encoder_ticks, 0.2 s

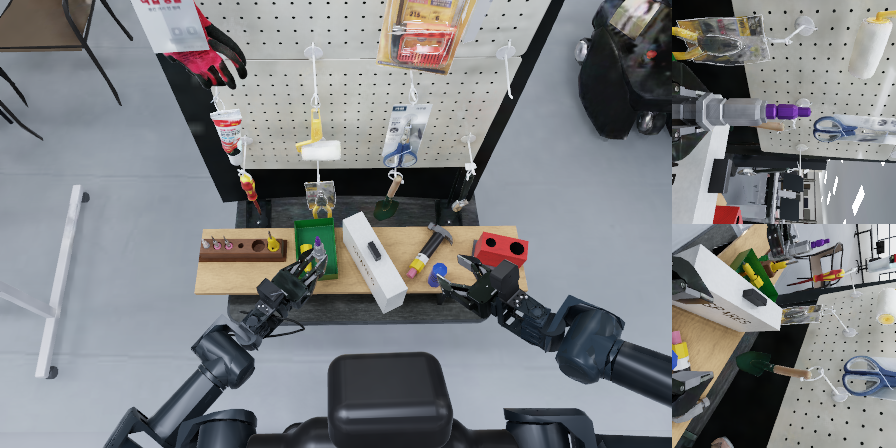R joints -9 -102 41 -144 -75 -6 -11, 378 -186 352, 69 60 -40, 65 -76 0, 60. L joints 10 48 -25 -123 36 -1 0, 435 104 302, 76 -65 0, -65 -76 0, 23. Camera 15 48 1322, 44 1 -90, -1 -100 -2
1945,885,2516,410,1191,1976,1926,60,2162,2592,1762,644,2452,2035,2044,23

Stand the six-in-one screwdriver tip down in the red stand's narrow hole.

1958,880,2547,435,1220,1947,1935,60,2162,2592,1762,644,2452,2035,2044,0
